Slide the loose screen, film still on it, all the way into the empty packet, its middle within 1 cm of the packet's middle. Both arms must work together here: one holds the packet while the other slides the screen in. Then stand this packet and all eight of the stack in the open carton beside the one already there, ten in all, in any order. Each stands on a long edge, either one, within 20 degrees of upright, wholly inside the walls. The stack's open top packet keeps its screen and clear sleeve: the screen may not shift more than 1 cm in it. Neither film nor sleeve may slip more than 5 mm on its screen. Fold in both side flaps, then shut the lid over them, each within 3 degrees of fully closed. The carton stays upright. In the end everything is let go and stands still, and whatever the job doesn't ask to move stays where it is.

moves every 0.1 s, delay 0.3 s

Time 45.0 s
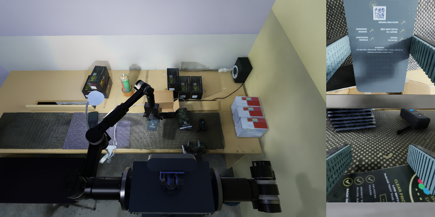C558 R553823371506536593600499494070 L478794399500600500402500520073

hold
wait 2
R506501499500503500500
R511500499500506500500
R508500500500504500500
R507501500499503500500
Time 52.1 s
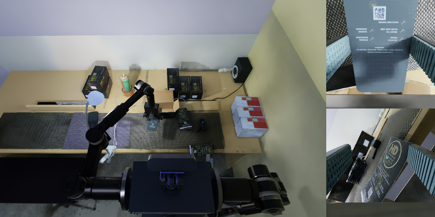C558 R579816339512508599545588487070 L478794399500600500402500520073

R503505497503497509500
R503506497502498508500
R502505498502498507500
R501504498502498506500
R501504498502498505500
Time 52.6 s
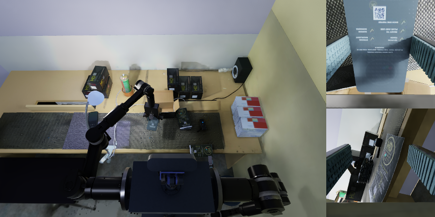C558 R581820337507505600529596493070 L478794399500600500402500520073

R502504498501498505500
R502503498501498505500
R501503499501498505500
R501503499501499504500
R500502499
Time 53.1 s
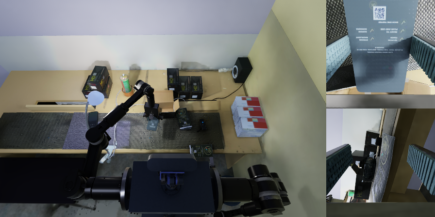C558 R582822336503502600518598497070 L478794399500600500402500520073

R500502499501499502500
R501501499501499504500
R501501499500499503500
R500502499500499502500
R500502499501499503500
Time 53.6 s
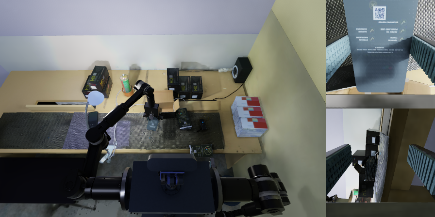C558 R583824335501502600512599498070 L478794399500600500402500520073

R501502499501499503500
R501502499500499503500
R500502499500499503500
R500502499501499502500
R501502499501499502500
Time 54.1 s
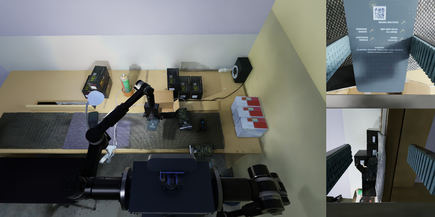C558 R583825335499501600506600499070 L478794399500600500402500520073

R500501499500499503500
hold
hold
hold
hold
